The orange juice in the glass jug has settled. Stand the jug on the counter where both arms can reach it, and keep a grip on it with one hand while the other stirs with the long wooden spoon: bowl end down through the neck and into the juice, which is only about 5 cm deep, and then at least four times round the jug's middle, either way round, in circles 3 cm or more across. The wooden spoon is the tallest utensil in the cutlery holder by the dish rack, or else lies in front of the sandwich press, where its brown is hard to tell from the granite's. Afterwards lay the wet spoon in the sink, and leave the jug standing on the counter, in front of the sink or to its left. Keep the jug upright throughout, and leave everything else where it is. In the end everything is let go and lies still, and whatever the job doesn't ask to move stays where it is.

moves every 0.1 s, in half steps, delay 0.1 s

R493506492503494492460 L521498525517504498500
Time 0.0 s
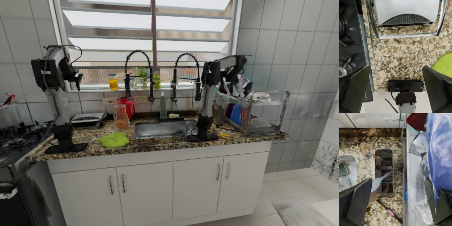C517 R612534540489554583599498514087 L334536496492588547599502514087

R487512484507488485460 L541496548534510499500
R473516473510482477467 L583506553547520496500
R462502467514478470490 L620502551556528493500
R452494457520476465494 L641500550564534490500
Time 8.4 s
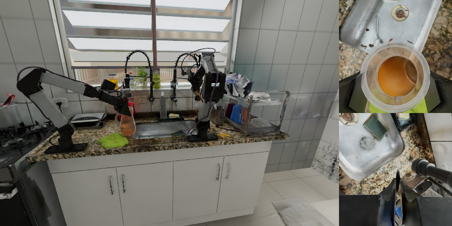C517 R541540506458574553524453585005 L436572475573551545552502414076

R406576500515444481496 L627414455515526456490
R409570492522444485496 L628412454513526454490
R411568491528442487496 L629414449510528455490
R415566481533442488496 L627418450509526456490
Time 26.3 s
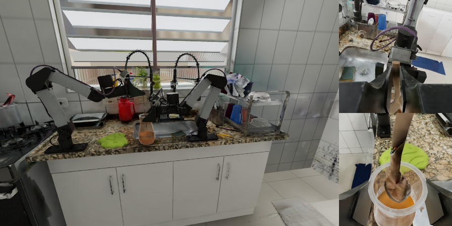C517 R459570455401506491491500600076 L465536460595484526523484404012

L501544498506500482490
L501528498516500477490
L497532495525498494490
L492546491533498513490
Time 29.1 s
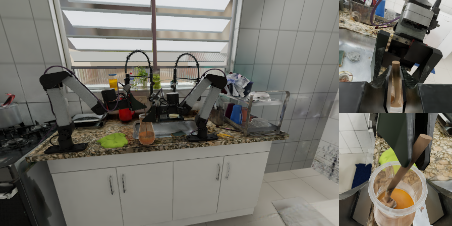C517 R459570455401506491491500600076 L467554460595485527521470407012

L500480497543494488490
L498498493549494506490
L490514490541496522490
L486530486530498534490
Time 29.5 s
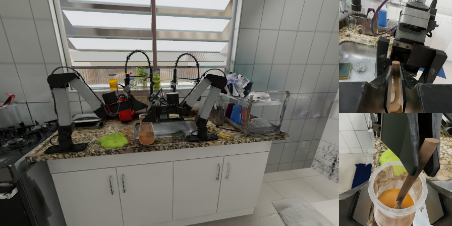C517 R459570455401506491491500600076 L468553461594478526522484404012

L477530487507498536490
L472520488491498534490
L477498494479498517490
L483478502474496500490
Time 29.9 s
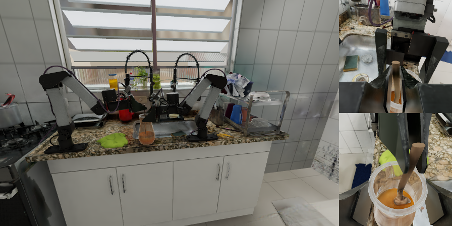C517 R459570455401506491491500600076 L466556460596491525524491403012

L491476505479496494490
L495472506488496493490
L496468505493496492490
L497468508496496492490
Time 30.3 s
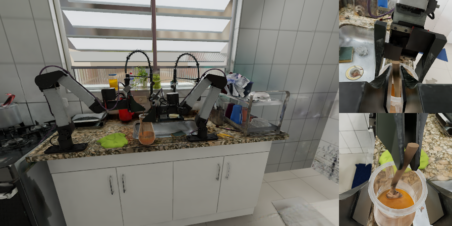C517 R459570455401506491491500600076 L465557459597496525524483404012

L497468508499496492490
L497466508499496492490
L497468508501496493490
L498476506502496494490
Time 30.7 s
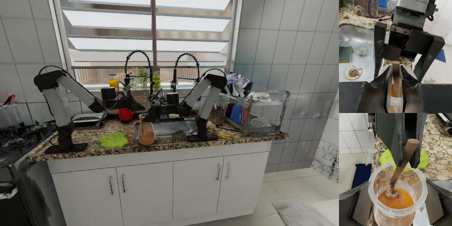C517 R459570455401506491491500600076 L464555459597495525524482405012

L501490506
L501502506
L500504503
hold
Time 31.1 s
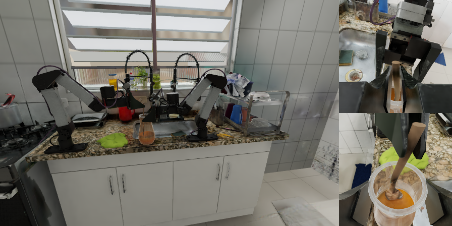C517 R459570455401506491491500600076 L464553459596492526525481405012

hold
hold
hold
hold
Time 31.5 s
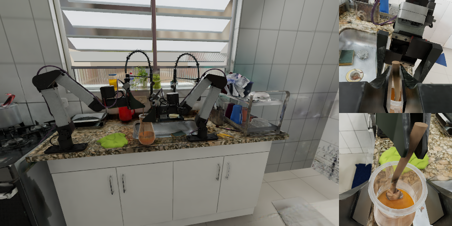C517 R459570455401506491491500600076 L464553460596492527525481405012

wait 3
L503494502484502488490
L503486505470502476490
L508478506476502466490
L508470506487502459490
L507478501509502463490
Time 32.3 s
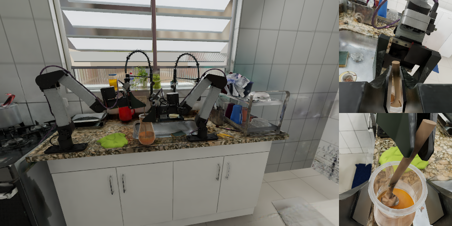C517 R459570455401506491491500600076 L466551461595486528523472407012

L504488498524500473490
L502502491536500490490
L500512484545498508490
L494530482540498524490
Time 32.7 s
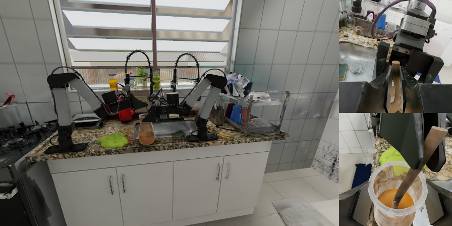C517 R459570455401506491491500600076 L468551462593474527522478405012

L490548477533500539490
L481552482514500544490
L473546486497500546490
L473532489477500533490
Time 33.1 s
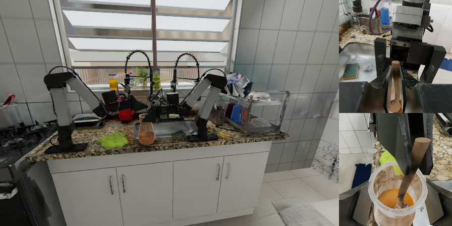C517 R459570455401506491491500600076 L468553460595482525525492403012

L478524493463500521490
L487506500456502501490
L495482506455502482490
L501464508468502467490
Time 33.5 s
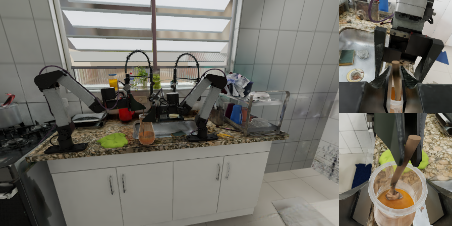C517 R459570455401506491491500600076 L465555459596493527525481405012

L505452509481502457490
L510464503502502458490
L510478500519500466490
L505494494532500485490
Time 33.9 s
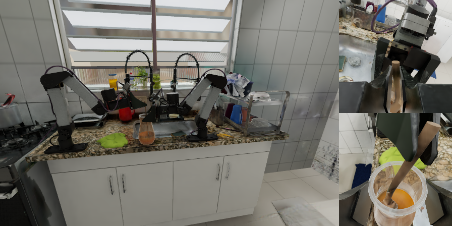C517 R459570455401506491491500600076 L467551461594480528522471407012

L501504488542500498490
L495522483542500518490
L493544479537500534490
L487554477519502543490
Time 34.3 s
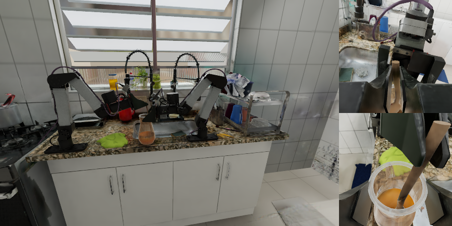C517 R459570455401506491491500600076 L468551462593474527524485404012

L476554481506500548490
L473536486484502536490
L474528487468502528490
L484514495458502508490
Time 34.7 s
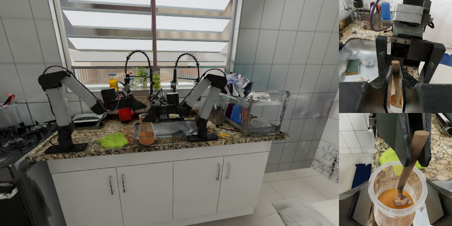C517 R459570455401506491491500600076 L466553460596488526525492404012

L493492502452502490490
L501472506463502473490
L504458511473502460490
L509460507495502458490
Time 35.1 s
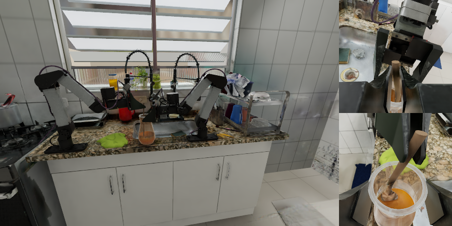C517 R459570455401506491491500600076 L465553460595490528524474407012

L510472503511502463490
L505494497527500485490
L501510488538500504490
L493522487524500524490
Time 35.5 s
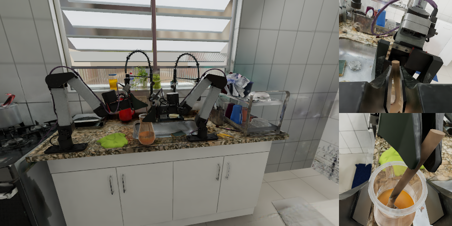C517 R459570455401506491491500600076 L468551462593477528522474406012

L487538484507502539490
L484502485497504533490
L486456486495504522490
L490416487499504512490
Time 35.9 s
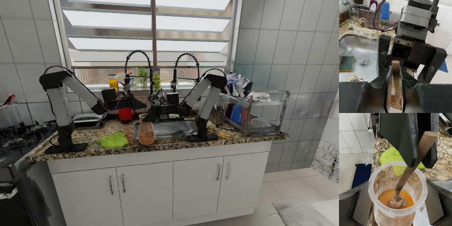C517 R459570455401506491491500600076 L466551461595486528525482405012

L491404488501504508490
L487400487500504510490
L487400487500504510490
L489398489497504513490
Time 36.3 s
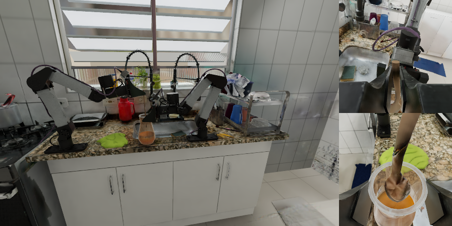C517 R459570455401506491491500600076 L465531461594483528525482405012

L490398490497504513490
L490390490499504507490
L490386490503504500490
L490430490
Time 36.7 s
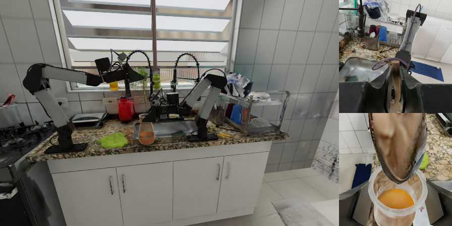C517 R459570455401506491491500600076 L465508461594480528524482405012

L493474489
L499516492500504510490
L499524492499504512490
L499518492499504507490
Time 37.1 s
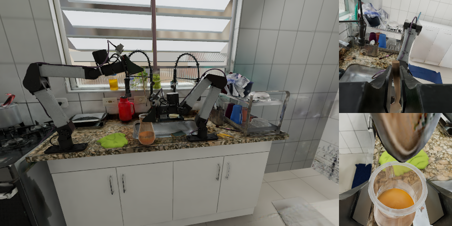C517 R459570455401506491491500600076 L464500461593477528524483404012

L499516492499504507490
L498512493501504506490
L498508493
L498504493
